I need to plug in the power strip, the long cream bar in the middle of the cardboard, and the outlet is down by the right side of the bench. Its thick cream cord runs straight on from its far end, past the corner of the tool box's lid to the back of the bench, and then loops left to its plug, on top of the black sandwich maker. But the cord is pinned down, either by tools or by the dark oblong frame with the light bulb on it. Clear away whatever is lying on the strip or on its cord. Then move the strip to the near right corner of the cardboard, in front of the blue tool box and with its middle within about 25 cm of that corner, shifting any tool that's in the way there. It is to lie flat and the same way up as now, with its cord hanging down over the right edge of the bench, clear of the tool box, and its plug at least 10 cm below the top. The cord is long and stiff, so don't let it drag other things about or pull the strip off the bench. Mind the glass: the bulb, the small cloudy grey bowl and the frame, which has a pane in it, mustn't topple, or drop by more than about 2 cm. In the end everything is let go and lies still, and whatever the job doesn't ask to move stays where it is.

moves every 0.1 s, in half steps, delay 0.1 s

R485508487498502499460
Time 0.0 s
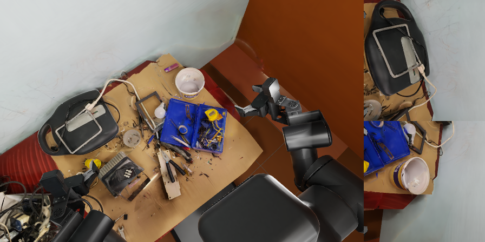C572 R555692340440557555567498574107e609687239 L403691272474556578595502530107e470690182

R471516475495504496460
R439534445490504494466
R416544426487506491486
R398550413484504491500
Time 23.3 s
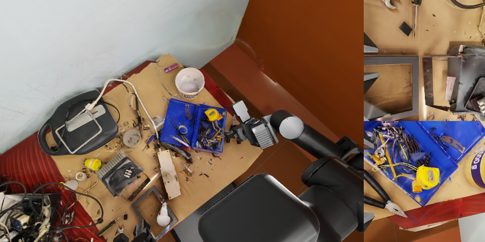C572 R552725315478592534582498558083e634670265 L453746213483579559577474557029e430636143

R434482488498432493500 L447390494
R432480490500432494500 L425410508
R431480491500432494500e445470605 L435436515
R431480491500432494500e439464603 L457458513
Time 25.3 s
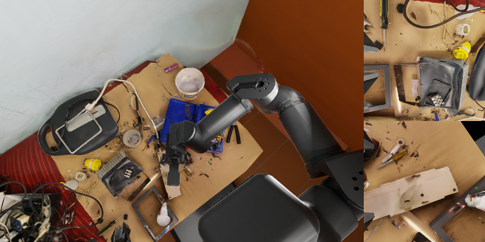C572 R487737275499598482400498497083e558641315 L439723214484580558578474557029e422607151

R462522470507460498500
R474514481503476500500e475526474
R490508494501490498500e498526487
R496504492
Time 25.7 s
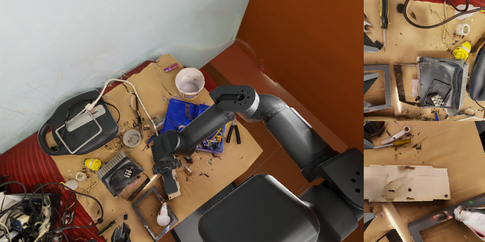C572 R481741271504599486404500471083e546643309 L439723214484580558578474557029e422607151

R497498497
hold
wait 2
R496522499502498501500
R496546499
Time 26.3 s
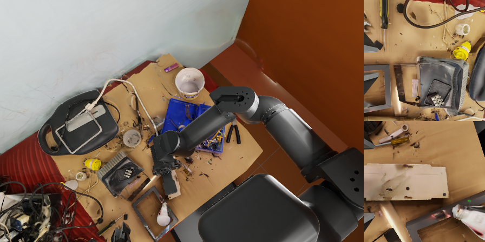C572 R480741270504599486404500471083e546645308 L439723214484580558578474557029e422607151

R501562496
R501566496e503556469
R502556494e509554471
R506544487
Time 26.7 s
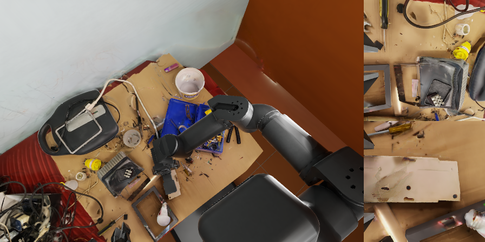C572 R479753271504599488405500470083e545651303 L439723214484580558578474557029e422607151

R501522493499500502460
R500508497500498500460
R501502498500498500460
R501502498500500500460
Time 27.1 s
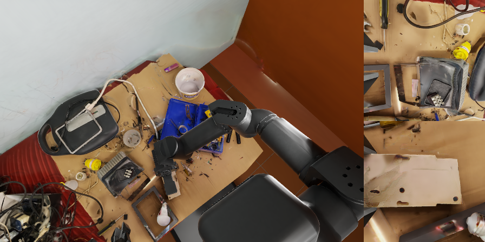C572 R479757270504599487405500470067e545655301 L439723214484580558578474557029e422607151

R503502500500500500460
R503502500500500500460
R501486498
R501470498
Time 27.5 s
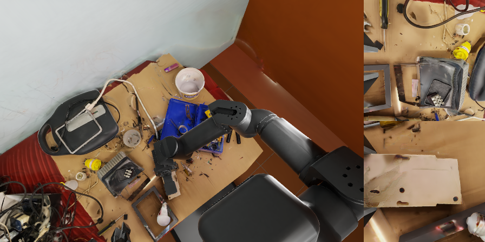C572 R480756269504599487405500470067e546655301 L439723214484580558578474557029e422607151

R493442499e520492520
R487422500e522490521
R487438494
R490458497
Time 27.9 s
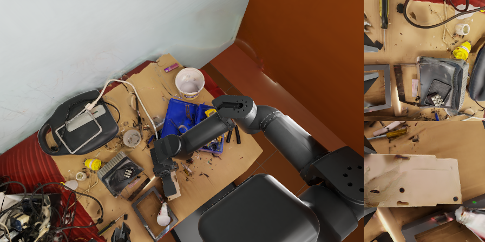C572 R479746269505599487405500470067e548653304 L439723214484580558578474557029e422607151

R495480503
R495490503
R497496503
R497496503
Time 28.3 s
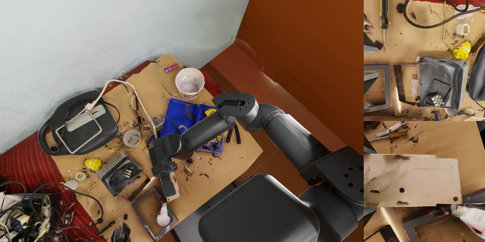C572 R479742268504599487405500469067e549652305 L439723214484580558578474557029e422607151

R497496503
R497496503
R499496502
hold
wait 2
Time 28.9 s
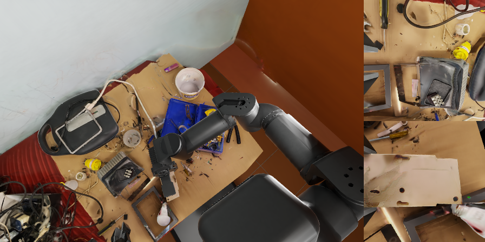C572 R478742269504599487405500470067e549652306 L439723214484580558578474557029e422607151

hold
R499480507503498503490
R498460514506498505490
R497418529514496512490
R496386539518494516490
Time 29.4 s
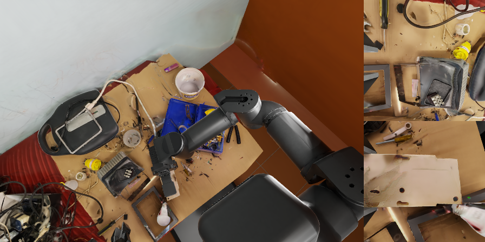C572 R479736270502600490405499469067e551649308 L439723214484580558578474557029e422607151

R495366543521492518490e539450541
R495364546523492519490e538454535
R495366540520492520490
R495366543521492518490
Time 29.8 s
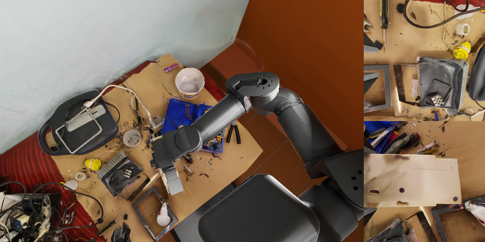C572 R479710279490599505407493463067e558638316 L439723214484580558578474557029e422607151

R494364545521494518490
R492362546523494519490
R492362546523494519490
R495362546523492519490
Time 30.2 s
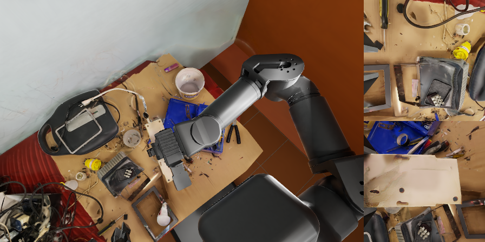C572 R478683288478596519410488457067e563624321 L439723214484580558578474557029e422607151

R495362546523492519490
R495362546524494518490
R495360546523494519490
R495360546523494519490
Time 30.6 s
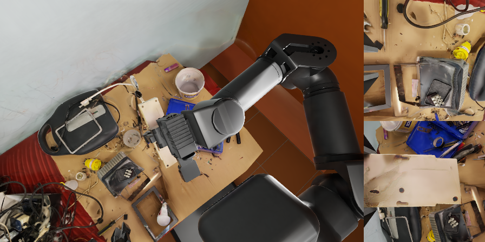C572 R478655296466588532415485450067e570611323 L439723214484580558578474557029e422607151

R497360547523494519490
R495360546523494519490e537428490
R497358547521494518490e537430487
R498356548523496519490
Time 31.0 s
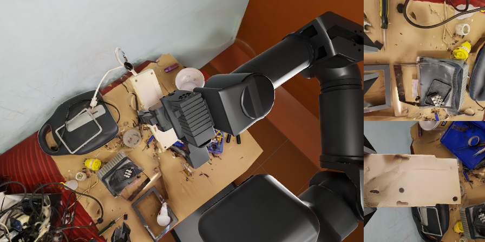C572 R478628305454578543420484443067e577598322 L439723214484580558578474557029e422607151

R511360552523498519490
R527366552521498518490
R557382559520504517490
R582398561515508516490
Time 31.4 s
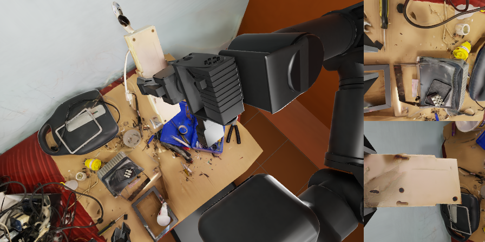C572 R482602315444564553423484438067e587589319 L439723214484580558578474557029e422607151

R605432558511512512490
R618458556508516509490
R629484552505518504490
R632496549502520504490
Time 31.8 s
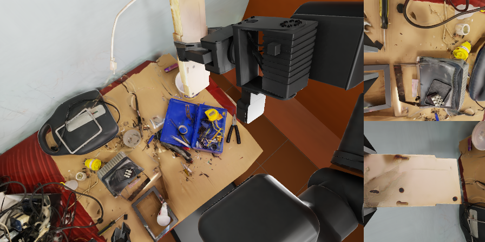C572 R504590326445557562419483444067e607591316 L439723214484580558578474557029e422607151

R633502547502520504490
R633506544500520503490
R634506546500520503490
R633504544500520503490
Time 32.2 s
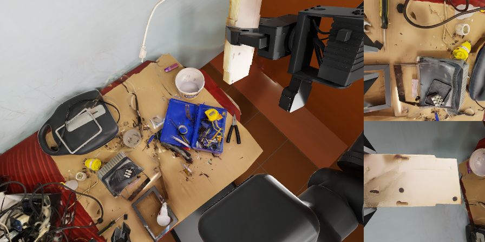C572 R531592335454556569412483455067e628599308 L439723214484580558578474557029e422607151

R634504546500520503490
R634506546502520504490
R633518542498522506490
R632530536495524503490
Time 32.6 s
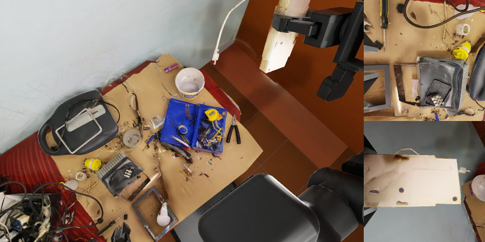C572 R558594344463555574407482467067e643609295 L439723214484580558578474557029e422607151

R617562520489528501490
R604590507483530501490e553532401
R570616486477526502490e547520395
R549630470474528499490
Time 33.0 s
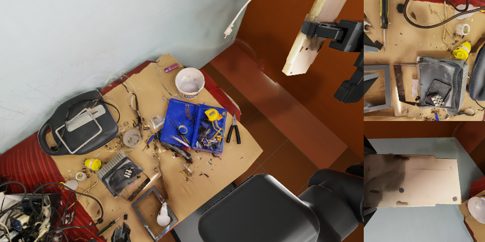C572 R581607347475561575404477487067e654617278 L439723214484580558578474557029e422607151

R519638459473524498490
R503638453472522499490
R496638449472518499490
R496636449472518499490e509480452
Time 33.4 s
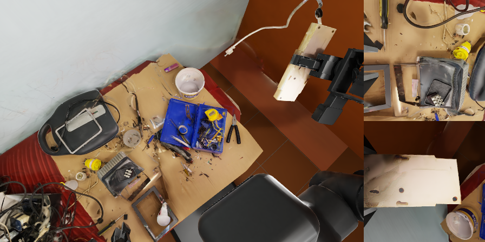C572 R585634339488574566403476509067e658620263 L439723214484580558578474557029e422607151

R497636448472520499490e505468463
R500640445470520498490
R495640444472518499490
R495640444472518499490
